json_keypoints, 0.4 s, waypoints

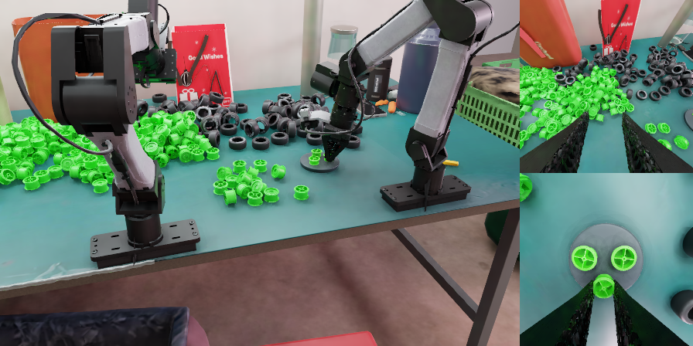R 210 -173 33, 10 16 -98, 84 -54 0, 27. L 304 228 243, 78 -21 -59, -27 -96 0, 47. Camera -727 307 547, 84 -26 -48, -30 -96 0
{"right": {"points": [197.7, -192.1, 150.5, 190.4, -159.9, 32.8, 229.6, -185.2, 32.7]}, "left": {"points": [210.1, 253.0, 313.9, 294.9, 195.1, 243.2, 312.7, 259.9, 243.5]}}

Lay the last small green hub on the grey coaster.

{"right": {"points": [194.0, -193.9, 160.0, 181.0, -159.4, 42.2, 229.3, -190.6, 41.8]}, "left": {"points": [210.1, 253.0, 314.0, 294.7, 194.6, 243.3, 312.9, 260.4, 243.6]}}
